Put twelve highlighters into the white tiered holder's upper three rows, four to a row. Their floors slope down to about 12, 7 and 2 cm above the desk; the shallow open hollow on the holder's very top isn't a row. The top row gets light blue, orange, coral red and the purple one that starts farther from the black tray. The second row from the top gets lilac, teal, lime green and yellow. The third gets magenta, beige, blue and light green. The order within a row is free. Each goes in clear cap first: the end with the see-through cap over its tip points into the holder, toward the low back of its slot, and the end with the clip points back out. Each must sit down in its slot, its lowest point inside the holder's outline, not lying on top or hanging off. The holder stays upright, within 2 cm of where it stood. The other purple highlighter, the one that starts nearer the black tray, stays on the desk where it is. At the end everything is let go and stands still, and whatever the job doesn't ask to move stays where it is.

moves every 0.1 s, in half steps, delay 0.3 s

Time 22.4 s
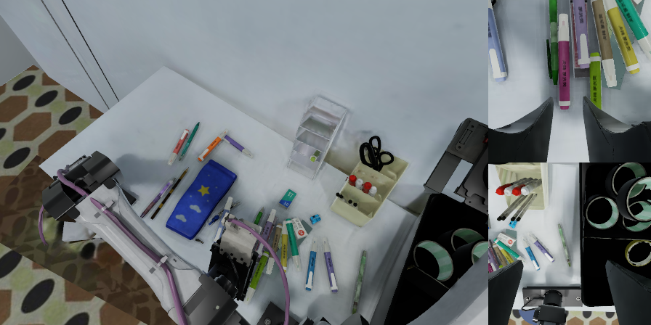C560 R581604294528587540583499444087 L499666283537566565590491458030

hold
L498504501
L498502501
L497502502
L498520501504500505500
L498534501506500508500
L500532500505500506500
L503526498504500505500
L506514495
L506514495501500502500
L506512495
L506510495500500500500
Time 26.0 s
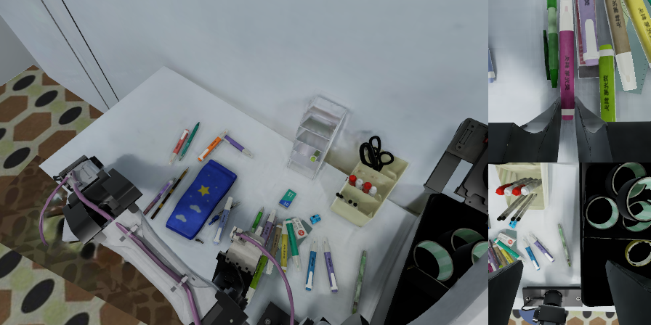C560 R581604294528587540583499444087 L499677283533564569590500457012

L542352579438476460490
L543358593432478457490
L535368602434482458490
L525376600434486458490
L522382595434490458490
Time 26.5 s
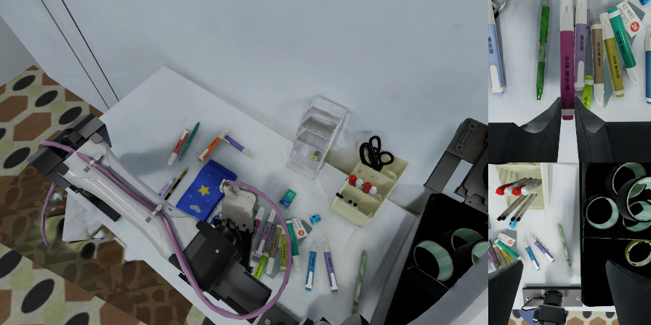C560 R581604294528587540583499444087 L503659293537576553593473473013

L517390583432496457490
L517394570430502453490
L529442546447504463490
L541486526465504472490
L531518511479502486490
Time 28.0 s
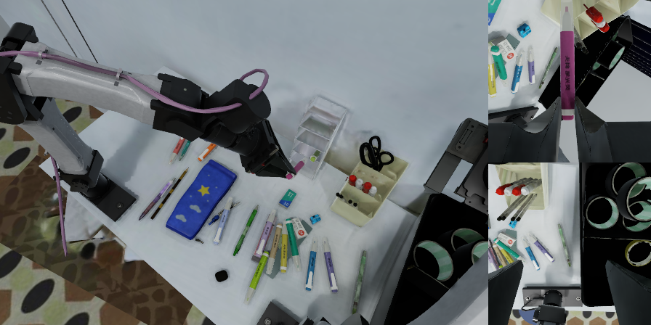C560 R581604294528587540583499444087 L523633320573568507565427523012

L497490505
L498488504
L500488503
L500492503
L500494503
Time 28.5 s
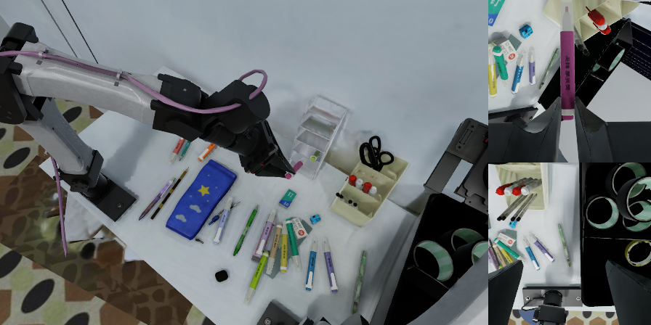C560 R581604294528587540583499444087 L523634321573568507565428524012

L501496502
hold
hold
hold
hold
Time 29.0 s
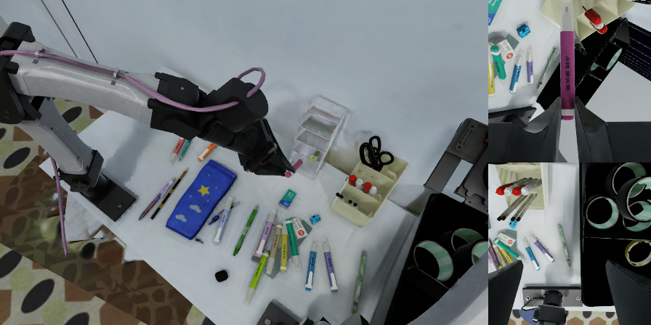C560 R581604294528587540583499444087 L523633321574567508564427524012

L502508506498498501490
L503516513498496501490
L508520519500494500490
L508528519500492503490
L508534519500490503490
L511540520500490503490
L510548523499490506490
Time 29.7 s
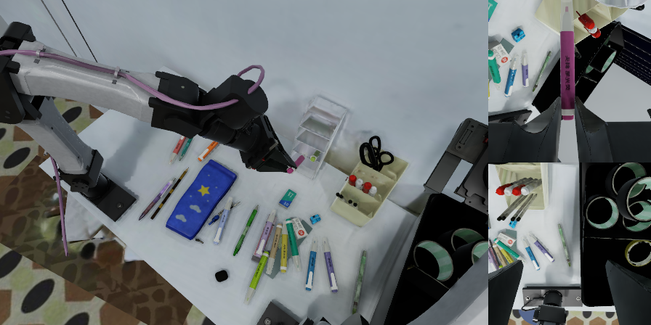C560 R581604294528587540583499444087 L524632323575565510561425526012

L510552523498490507490
L512554521498490507490
L512552521498492507490
L510556523498492507490
L510558523498492507490
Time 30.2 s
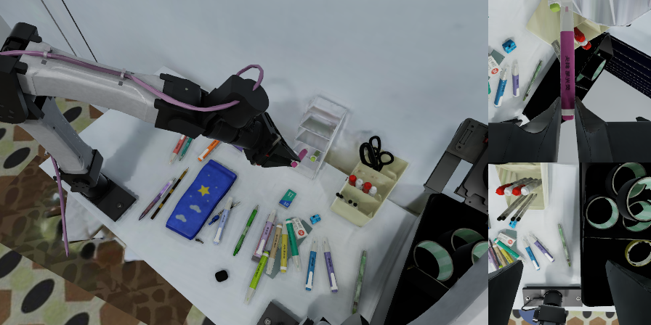C560 R581604294528587540583499444087 L526633327577562514557423530013

L514572527497492505490
L518580532494494505490
L511578527493496508490
L511572520491500505490
L515560509490502497490
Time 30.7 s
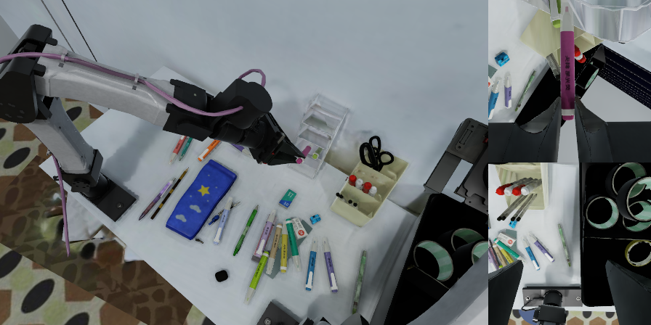C560 R581604294528587540583499444087 L530637332578560517552422533013

L515558509490504497490
L509560505488504502490
L507554502490506503490
L504548499490504503490
L504546502491504502490
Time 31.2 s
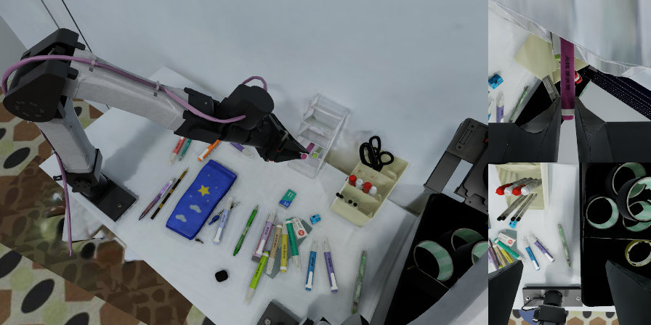C560 R581604294528587540583499444087 L534644338581555519546420537012

L504546502491504502490
L501546502492504503490
L502540496494504505490
L501532492495504507490
L501532492495504507490
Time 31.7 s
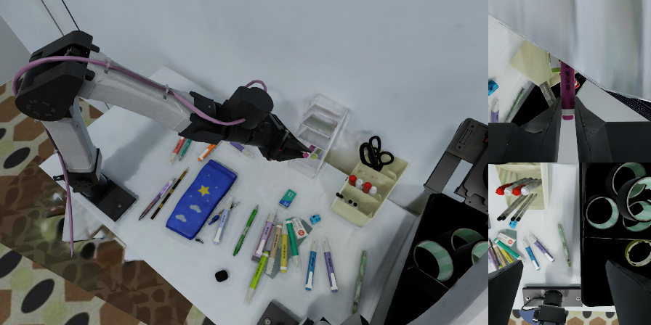C560 R581604294528587540583499444087 L535646340584552517542419540012

L501530492497504505490
L501530492497506505490
L500532490497506505490
L500532490497504505490
L499532493496504508490
L497530492496504508490
L498520494497504505490
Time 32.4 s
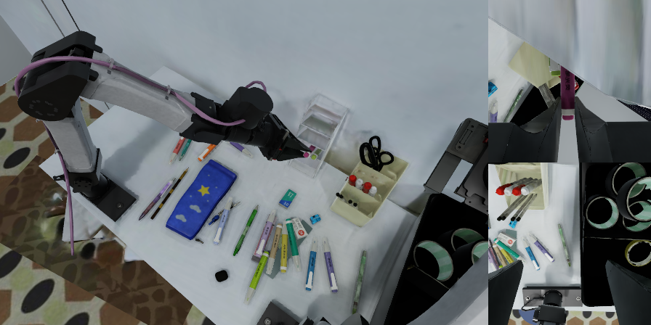C560 R581604294528587540583499444087 L536647341584551516542419541012

L499512496
L498508497
L499504498
hold
hold
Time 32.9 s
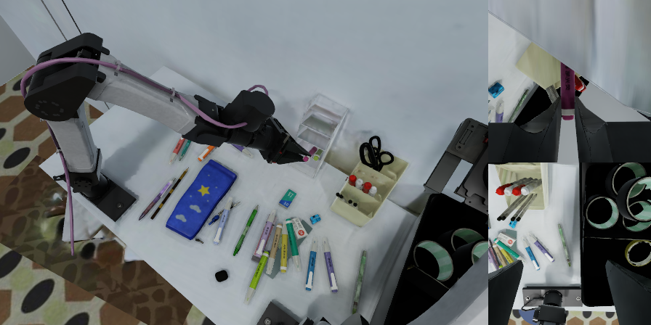C560 R581604294528587540583499444087 L536650340583554514544420541012

hold
hold
L500500500500498500514
L500500500500500500510
L498500501500500500508
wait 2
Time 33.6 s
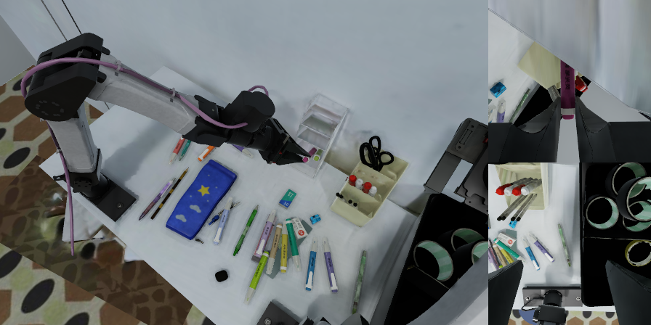C560 R581604294528587540583499444087 L536650340583554514545421542018

hold
L491482479500502497500
L483460460502504493500
L486428450510510490500
L497392444519516485500
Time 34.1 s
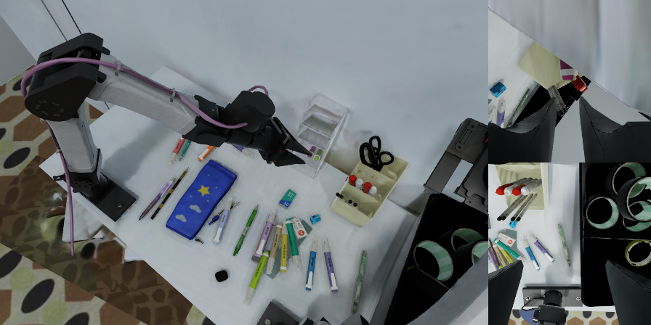C560 R581604294528587540583499444087 L536650340583554514545421542023

L502396450538532487508
L507412454558548492508
L508438455569562497500
L507458451574572500500
L504466451576578499500
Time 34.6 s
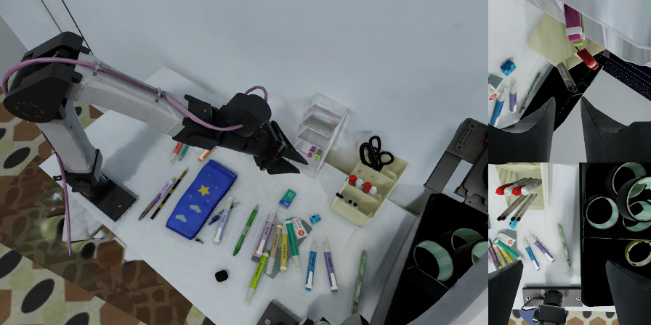C560 R581604294528587540583499444087 L532646331582557509552420530028

L504474451576582499500
L502484455574586497500
L503490459573588496500
L501488463571590493500
L503488465568592489500
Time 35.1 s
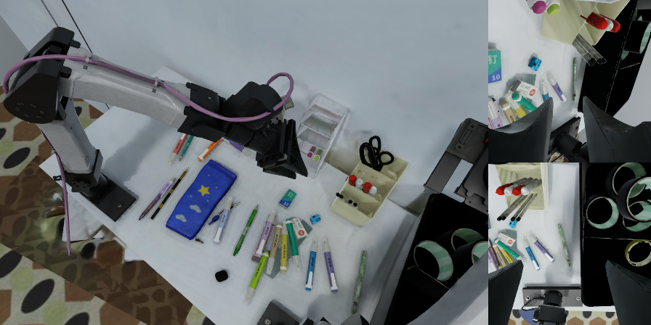C560 R581604294528587540583499444087 L531644325579562498559424474030

L504488466566596486500
L507490467564598485500
L508492468559600481500
L512492470557602478500
L513492472551604475500
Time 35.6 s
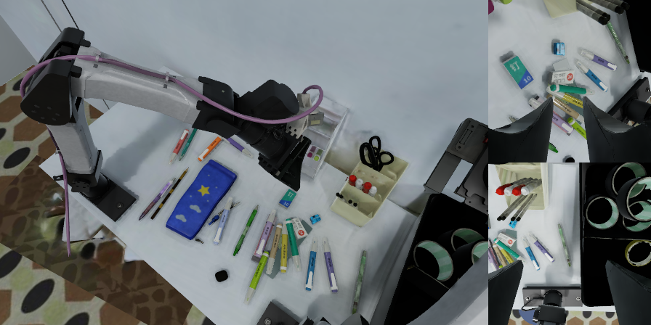C560 R581604294528587540583499444087 L528647320570569482533446423030

L516494469547606473500
L518496465542608469500
L520498461537608466500
L521502458531610462500
L522504457527610460500
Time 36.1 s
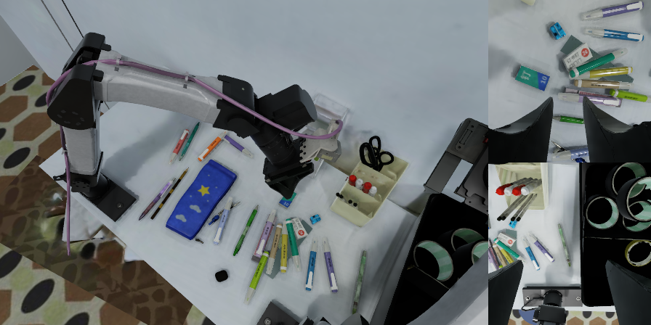C560 R581604294528587540583499444087 L526652317555576465479472406030

L521508453521614458500
L520512448515616455500
L519514447505608455500
L518514445499598457500
L520510454496574462500
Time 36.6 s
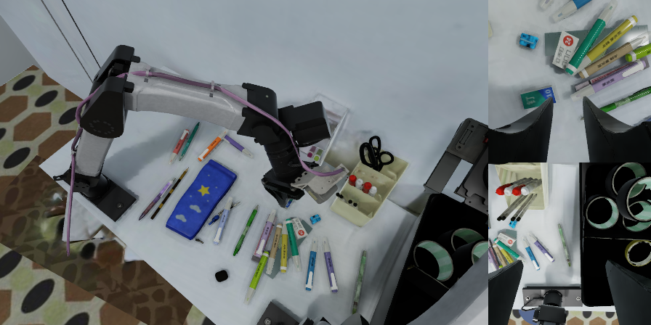C560 R581604294528587540583499444087 L526658312534578448424490436030

L522506460494554469500
L521492468494534477500
L520484474495522481500
L515480478495514484500
L514478479493512488500
